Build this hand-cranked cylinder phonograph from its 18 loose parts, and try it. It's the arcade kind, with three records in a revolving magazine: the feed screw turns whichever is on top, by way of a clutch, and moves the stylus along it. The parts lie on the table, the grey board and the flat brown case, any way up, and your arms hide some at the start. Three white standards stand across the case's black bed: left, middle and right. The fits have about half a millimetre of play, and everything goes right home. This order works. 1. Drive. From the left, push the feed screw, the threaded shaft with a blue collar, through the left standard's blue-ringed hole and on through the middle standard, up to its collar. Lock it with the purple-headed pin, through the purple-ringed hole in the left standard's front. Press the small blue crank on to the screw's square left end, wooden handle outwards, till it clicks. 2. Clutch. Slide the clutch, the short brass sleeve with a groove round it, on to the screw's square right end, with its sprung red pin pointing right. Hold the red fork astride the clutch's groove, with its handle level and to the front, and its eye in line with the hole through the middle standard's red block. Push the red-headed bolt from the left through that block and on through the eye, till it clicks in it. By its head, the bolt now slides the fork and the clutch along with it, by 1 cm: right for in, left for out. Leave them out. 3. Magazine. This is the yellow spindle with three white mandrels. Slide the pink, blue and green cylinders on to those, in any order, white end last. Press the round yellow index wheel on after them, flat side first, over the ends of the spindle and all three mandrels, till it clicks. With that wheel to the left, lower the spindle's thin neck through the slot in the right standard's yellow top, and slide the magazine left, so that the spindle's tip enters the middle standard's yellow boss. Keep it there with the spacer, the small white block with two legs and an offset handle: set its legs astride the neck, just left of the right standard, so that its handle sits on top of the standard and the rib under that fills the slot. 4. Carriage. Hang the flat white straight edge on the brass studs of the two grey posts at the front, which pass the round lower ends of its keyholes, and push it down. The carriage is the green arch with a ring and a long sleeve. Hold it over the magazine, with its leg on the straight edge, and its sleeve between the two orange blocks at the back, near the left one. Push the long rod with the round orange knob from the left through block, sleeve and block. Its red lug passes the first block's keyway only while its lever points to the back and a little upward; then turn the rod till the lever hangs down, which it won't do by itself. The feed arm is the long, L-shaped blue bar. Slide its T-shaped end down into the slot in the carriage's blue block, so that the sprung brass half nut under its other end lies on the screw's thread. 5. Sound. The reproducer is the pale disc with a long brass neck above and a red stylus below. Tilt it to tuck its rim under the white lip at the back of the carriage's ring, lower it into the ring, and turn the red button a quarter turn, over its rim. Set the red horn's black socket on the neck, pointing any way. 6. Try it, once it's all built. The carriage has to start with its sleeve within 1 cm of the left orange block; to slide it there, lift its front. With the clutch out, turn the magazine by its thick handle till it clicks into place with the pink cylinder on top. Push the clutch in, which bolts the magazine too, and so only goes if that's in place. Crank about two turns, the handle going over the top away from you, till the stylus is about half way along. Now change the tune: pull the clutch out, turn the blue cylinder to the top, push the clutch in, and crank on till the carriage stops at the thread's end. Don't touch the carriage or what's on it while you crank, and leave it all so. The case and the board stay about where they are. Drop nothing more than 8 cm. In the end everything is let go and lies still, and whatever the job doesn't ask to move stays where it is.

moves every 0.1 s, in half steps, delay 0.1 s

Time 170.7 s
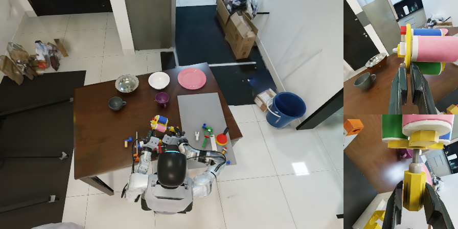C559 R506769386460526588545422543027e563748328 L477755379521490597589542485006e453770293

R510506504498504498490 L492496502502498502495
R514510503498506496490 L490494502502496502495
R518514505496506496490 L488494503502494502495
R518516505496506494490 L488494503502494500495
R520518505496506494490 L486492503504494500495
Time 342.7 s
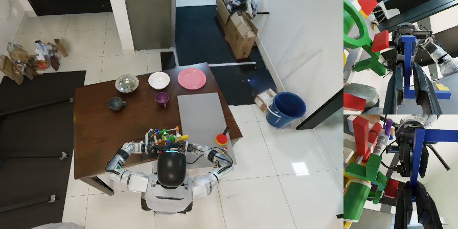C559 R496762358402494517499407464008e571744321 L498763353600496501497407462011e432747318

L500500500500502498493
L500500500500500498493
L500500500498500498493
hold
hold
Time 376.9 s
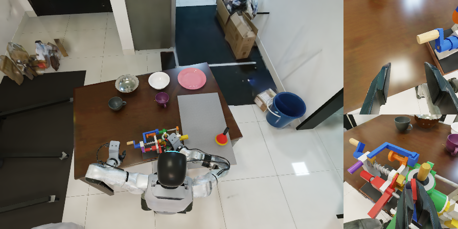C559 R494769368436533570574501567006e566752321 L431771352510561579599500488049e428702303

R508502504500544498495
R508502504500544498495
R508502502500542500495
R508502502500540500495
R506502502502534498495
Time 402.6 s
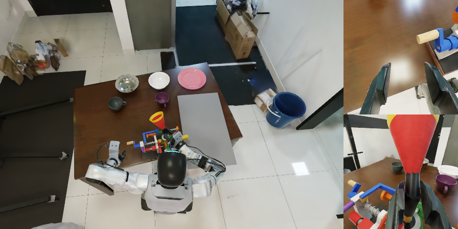C559 R492754377432487572572503569022e562759319 L431771352510561579599500488049e428702303

R502536498492500490490
R502532500492500490490
R502530500492500490490
R498536496490498490490
R496540494487498489490
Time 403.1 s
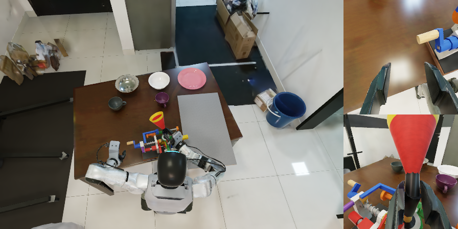C559 R492755377432487572572503569022e563759319 L431771352510561579599500488049e428702303

R498544496487500489490
R502548500487502487490
R508546504487504487490
R512548507487506487490
R512546507487506487490
R510546506487504487490
R508548502487504487490
R504548498487502487490
R500546494487500487490
R500546494487500487490
R504546498487500487490
R504546500487502487490
R504546500487502487490
R504546500489502486490
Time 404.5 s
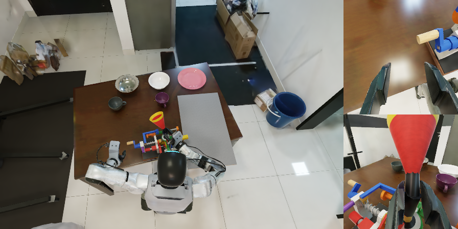C559 R492755377432488572572504569022e563759319 L431771352510561579599500488049e428702303

R504546500489502486490
R504546500489502486490
R504546500489502486490
R504544498489502486490
R504544498489502486490
R504544498489502486490
R504546500489502486490
R504540500489502486490
R502532500491502488490
R502526500491502488490
R502520498494500490490
R500516498494500492490
R500510496496500494490
R498504496
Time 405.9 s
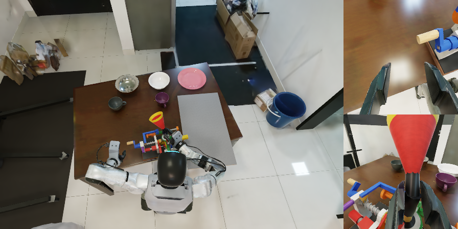C559 R492755377432490572573503569022e563758319 L431771352510561579599500488049e428702303

R498498496500500496490
R498492496
R496486496502498500490
R498488498
R498488498
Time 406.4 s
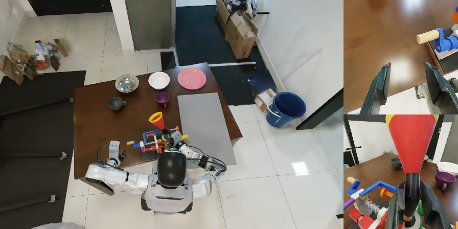C559 R492755376432493573573502568022e563758320 L431771352510561579599500488049e428702303

R498488498
R498488498
R498488498
R498488498
R498488498
R500490498
R500490498
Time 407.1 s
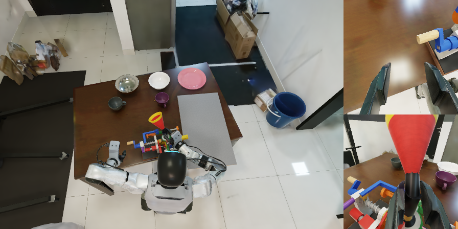C559 R492755376432493573573501569022e563757320 L431771352510561579599500488049e428702303

R498490500
R498494500
hold
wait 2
R500502500502502504490
R500500500504504508490
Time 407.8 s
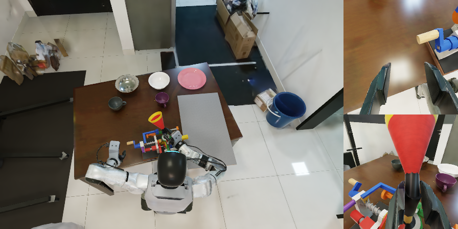C559 R492753376431491572572502569022e563758320 L431771352510561579599500488049e428702303

R502500500504506510490
R502504498504506510490
R500510498502504506490
R500516498
R498520498
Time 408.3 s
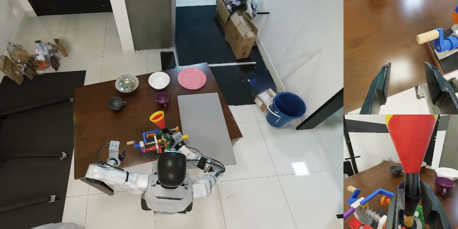C559 R492752376435483574575505566022e562760319 L431771352510561579599500488049e428702303

R498526498
R496530498
R496534498496500494490
R496538498496500492490
R496542496494500492490
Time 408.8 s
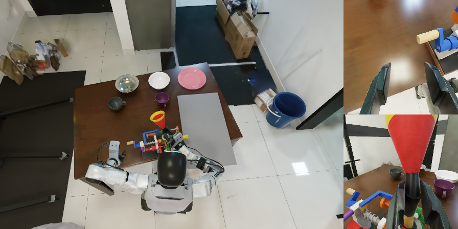C559 R492752376436479574575505566022e561761318 L431771352510561579599500488049e428702303

R496546498492500490490
R496546496490500490490
R498538498492500490490
R498542498489500488490
R498546498489500488490
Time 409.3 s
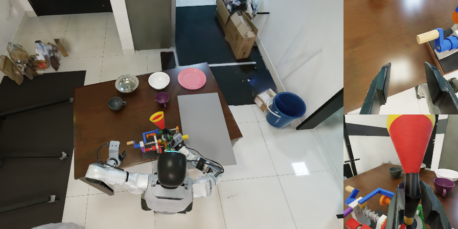C559 R492754376436480574575505566022e560762317 L431771352510561579599500488049e428702303

R498548496487500489490
R498546496487500489490
R498546496487500489490
R496546496487500489490
R496544496489500488490
R496546496487500489490
R498546498487500489490
R498546498487500489490
R496544496487500489490
R496544496489500488490
R496546496489500488490
R498538496489500488490
R498530496489500488490
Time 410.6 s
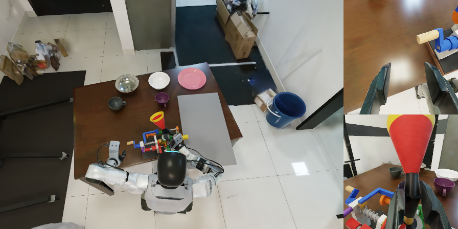C559 R492754376436479574575506566022e560762317 L431771352510561579599500488049e428702303

R496530496490498490490
R496522496492498492490
R498514496494498494490
R498514496494498494490
R498508496496498496490
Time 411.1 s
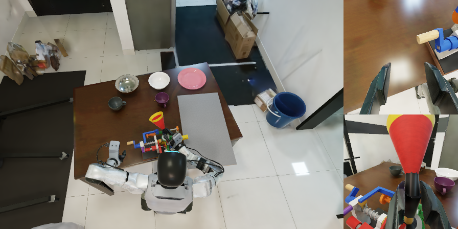C559 R492754376435481574575504566022e561761318 L431771352510561579599500488049e428702303

R498500496
R498500496
R498506496
R498510496
R498514498
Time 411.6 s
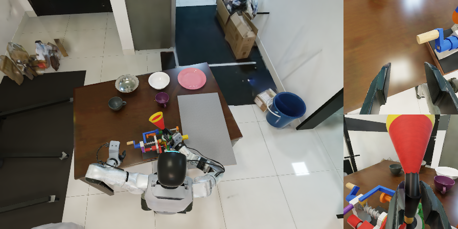C559 R492754376435484574575504566022e561761318 L431771352510561579599500488049e428702303

R500518498
R500522498
R498524496
R500528498
R500532498494500494490
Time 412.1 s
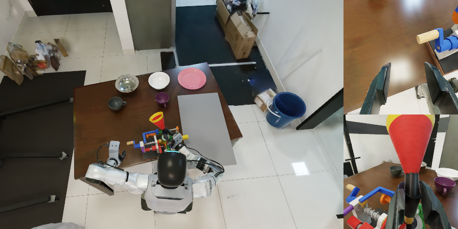C559 R492754376435481574574505567022e561762318 L431771352510561579599500488049e428702303

R500536498492500492490
R500540498490502490490
R498542498490502490490
R498546498487502489490
R500546498487500489490
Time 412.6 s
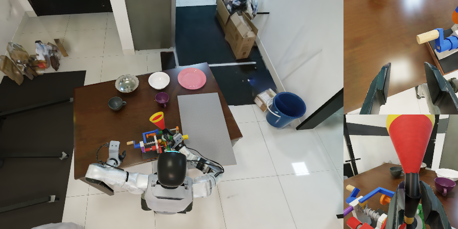C559 R492754376435480574574505567022e561762317 L431771352510561579599500488049e428702303

R500544496489500488490
R498544496489500488490
R498544496489500488490
R498544496489500488490
R498544498487500489490
R498544498487500489490
R498544496487500489490
R498544496489500488490
R498544496489500488490
R500532498492500490490
R500520500494500494490
R502526502492500492490
R504532502490502492490
R500534498490500492490
R494536494490498492490
R494536494490498492490
R494534496490498492490
R500536500490502490490
R506536504490504490490
R506536506490504490490
R506536506490504490490
R508536506490504490490
R504536504490504490490
R500536500490502492490
R502536500490502492490
R502536500490500490490
R502536500490502490490
R502536500490502490490
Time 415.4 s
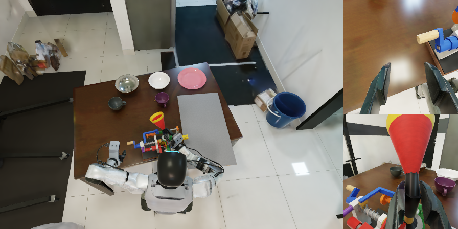C559 R492754376435480574574505567022e561762317 L431771352510561578599500488049e428702303

R502536500490502490490
R502536500490502492490
R502536500490502492490
R502536500490502490490
R502534500490502490490
R500530500492500492490
R498534498490498492490
R496540494490498490490
R498544498488500491490
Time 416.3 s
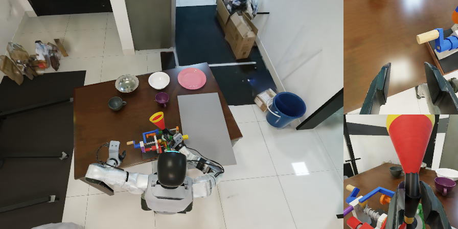C559 R492754376435480574574506567022e561762317 L431771352510561579599500488049e428702303

R502546502487502489490
R508546506487504489490
R512546509487506487490
R510544508487506489490
R508546506487504489490
R508548502487504489490
R502548498487502489490
R498546494487500489490
R498546496487500489490
R502546500487502489490
R504546502487502489490
R504544502487502489490
R504544502487502489490
R504544502487502489490
R504546502487502489490
R504546502487502489490
R504544500487502489490
R502544500487502489490
R504544502487502489490
R504546502487504489490
R502540502490502490490
R502534500492502492490
R500530500494502494490
R500524498496500494490
R498522498496500494490
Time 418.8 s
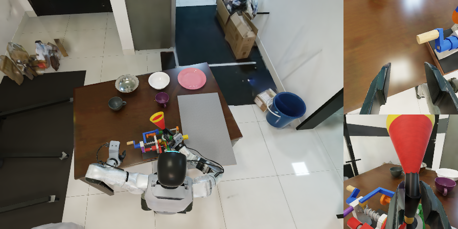C559 R493754376436479574574506567022e560762317 L431771352510561578599500488049e428702303

R496518498498500496490
R498522498496500494490
R500528498494500492490
R498532498492500492490
R498536498492500490490
